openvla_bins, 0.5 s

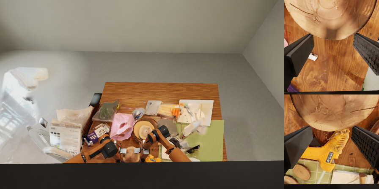R -13 409 902, -18 61 77, -4 -79 62, 60. L -132 414 903, 16 61 77, 3 78 -63, 62. Base. Camera 1107, 0 -62 -78

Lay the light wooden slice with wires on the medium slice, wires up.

138 109 138 128 126 126 210 138 111 138 129 126 126 211 128 128 128
